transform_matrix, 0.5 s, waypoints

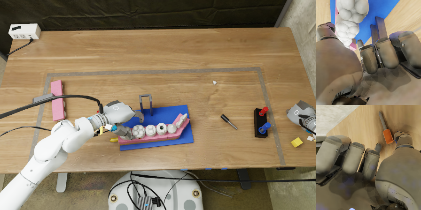R 479 -634 19, 21 -67 -71, -95 -30 0, 35, tips -65 -143 228, -62 -188 229, -31 -146 129, -10 -149 126, 9 -156 117. L 436 67 121, -11 -24 -96, 90 -44 1, 58, tips -58 131 220, -57 201 221, -20 149 122, 1 151 118, 20 157 110. Camera 107 0 1036, 42 -2 -91, -6 -100 0
right matrix: 0.214 -0.953 0.213 0.479 -0.680 -0.302 -0.668 -0.634 0.701 -0.002 -0.713 0.019; gripper: 0.035; thumb: -0.065 -0.143 0.228; index: -0.062 -0.188 0.229; middle: -0.031 -0.146 0.129; ring: -0.010 -0.149 0.126; little: 0.009 -0.156 0.117
left matrix: 0.427 0.898 -0.110 0.436 0.864 -0.441 -0.242 0.067 -0.265 0.009 -0.964 0.121; gripper: 0.058; thumb: -0.058 0.131 0.220; index: -0.057 0.201 0.221; middle: -0.020 0.149 0.122; ring: 0.001 0.151 0.118; little: 0.020 0.157 0.110

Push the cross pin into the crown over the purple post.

right matrix: 0.213 -0.954 0.213 0.482 -0.681 -0.301 -0.667 -0.641 0.700 -0.003 -0.714 0.008; gripper: 0.000; thumb: -0.058 -0.156 0.223; index: -0.056 -0.174 0.225
left matrix: 0.427 0.897 -0.110 0.436 0.864 -0.441 -0.242 0.067 -0.266 0.008 -0.964 0.121; gripper: 0.061; index: -0.057 0.200 0.221
